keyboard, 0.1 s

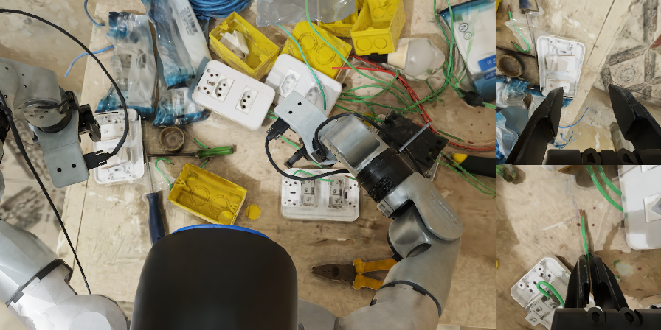R 94 869 295, -23 95 21, 71 2 71, 3. L -255 790 282, 0 100 -1, -96 0 -28, 50. Camera 883, 0 95 30, 100 0 0

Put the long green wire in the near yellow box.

R> r3 x3 L> x1
